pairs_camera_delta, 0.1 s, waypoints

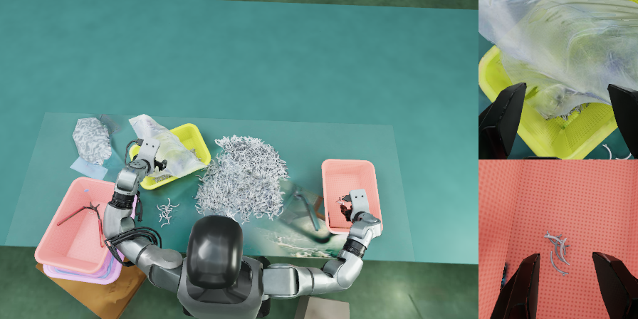R 386 165 1079, -5 -22 97, 99 -11 2, 40. L -286 -3 1043, 10 -24 97, 94 35 -1, 67. Camera 1113, 1 -37 -93

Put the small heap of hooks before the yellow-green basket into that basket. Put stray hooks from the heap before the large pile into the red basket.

R: position x=-1 y=-18 z=-73 rotation rx=+1.9 ry=-0.6 rz=+0.4 grip=+1 | L: position x=+0 y=-5 z=-6 rotation rx=+0.9 ry=+0.1 rz=-0.4 grip=+1
